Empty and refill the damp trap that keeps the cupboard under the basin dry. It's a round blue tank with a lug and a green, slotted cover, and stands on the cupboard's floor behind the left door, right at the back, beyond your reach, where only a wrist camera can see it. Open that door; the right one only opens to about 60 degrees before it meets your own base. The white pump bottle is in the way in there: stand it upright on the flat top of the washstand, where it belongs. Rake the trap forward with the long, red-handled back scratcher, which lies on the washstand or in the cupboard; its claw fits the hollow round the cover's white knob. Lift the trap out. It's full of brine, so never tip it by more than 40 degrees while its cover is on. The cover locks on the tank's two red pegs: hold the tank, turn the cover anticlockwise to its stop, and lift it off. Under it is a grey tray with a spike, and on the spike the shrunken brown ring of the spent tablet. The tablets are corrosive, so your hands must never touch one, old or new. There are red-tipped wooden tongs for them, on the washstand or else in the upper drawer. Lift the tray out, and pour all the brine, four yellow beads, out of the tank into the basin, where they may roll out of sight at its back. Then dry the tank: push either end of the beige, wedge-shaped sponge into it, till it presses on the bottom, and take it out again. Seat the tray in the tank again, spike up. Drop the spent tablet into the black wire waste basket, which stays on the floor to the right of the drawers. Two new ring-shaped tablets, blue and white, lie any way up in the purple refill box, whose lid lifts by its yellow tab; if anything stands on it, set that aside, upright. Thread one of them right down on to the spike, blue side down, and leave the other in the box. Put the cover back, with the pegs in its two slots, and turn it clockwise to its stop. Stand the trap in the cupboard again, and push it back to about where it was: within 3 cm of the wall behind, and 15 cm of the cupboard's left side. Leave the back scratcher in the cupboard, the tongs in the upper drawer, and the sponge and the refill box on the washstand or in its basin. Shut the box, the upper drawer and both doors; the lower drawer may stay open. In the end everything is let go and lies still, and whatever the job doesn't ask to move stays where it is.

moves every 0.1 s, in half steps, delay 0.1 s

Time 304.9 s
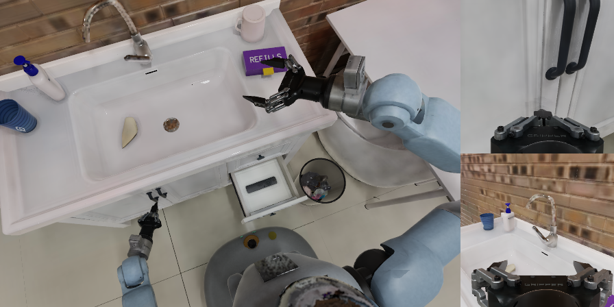C573 R511633342415534539541499591103e655644286 L422784286502554584600502496000e456719146

L495502511500498500500
L496502509e505510509
L497500507
L495496507
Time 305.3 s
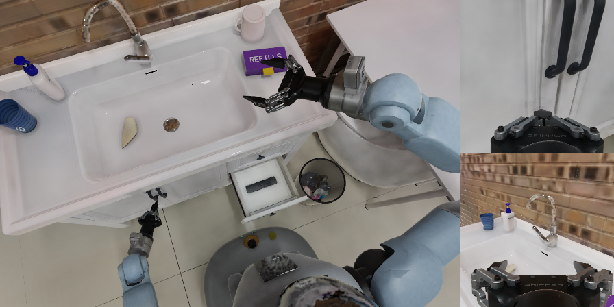C573 R511633342415534539541499591103e655644286 L422785287502554584600502497000e456720147

L493494506
L493494506
L493494506
L493494506
L493494506
L493494506
L493458480502500501540
L492422456502500501540
L495406439501500503540
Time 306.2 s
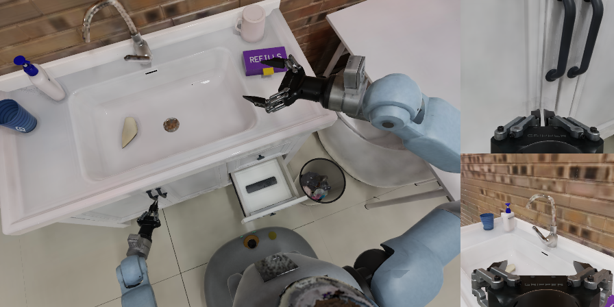C573 R511633342415534539541499591103e655644286 L421781285502554584600501497018e457718144

L500408437502500501532
L500444463502500501520
L498480488499500502510
hold
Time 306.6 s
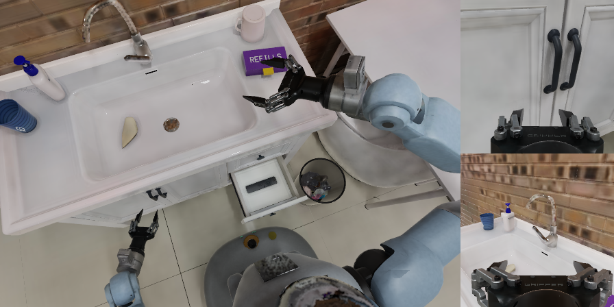C573 R511633342415534539541499591103e655644286 L421767276501553585600502497059e459710134

hold
hold
hold
hold
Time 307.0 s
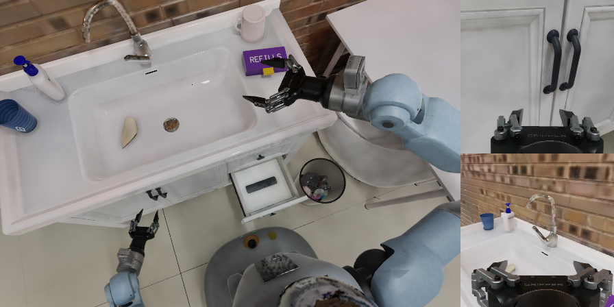C573 R511633342415534539541499591103e655644286 L421767276501554584600502497060e459710134

hold
hold
hold
hold
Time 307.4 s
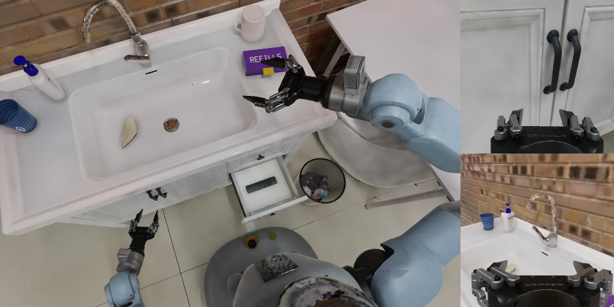C573 R511633342415534539541499591103e655644286 L421767275501554584600502497060e459710134

hold
hold
hold
hold
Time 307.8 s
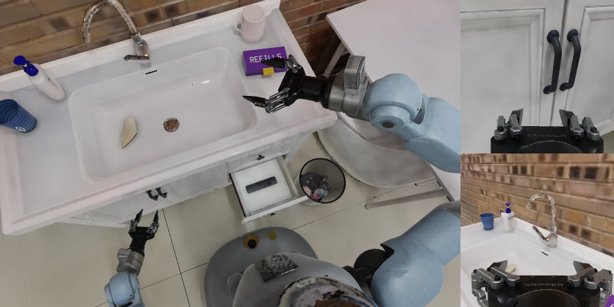C573 R511633342415534539541499591103e655644286 L421767275501554584600502497060e459710134

done
